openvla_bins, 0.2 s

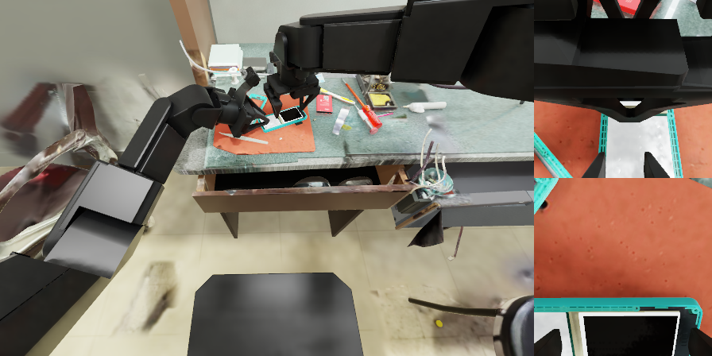R 57 -176 554, 0 49 87, 92 -34 19, 70. L -10 -152 545, 76 -3 64, 40 81 -44, 22. Base. Camera 429, 0 -49 -87

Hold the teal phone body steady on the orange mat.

128 131 130 127 128 128 180 128 128 128 128 128 128 54 128 128 128
